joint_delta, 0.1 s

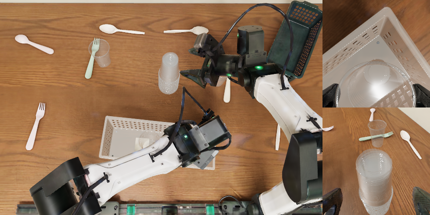R joints 10 100 67 -11 -52 -37, 407 -49 196, 31 85 -44, 94 -35 -2, 72. L joints -63 97 67 -39 -6 -18, 192 -74 105, 25 -25 -93, -69 -73 1, 72. Camera 25 35 904, 33 -1 -94, 0 -100 1

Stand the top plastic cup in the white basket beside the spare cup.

R500500500500500500499 L499499480509489503499
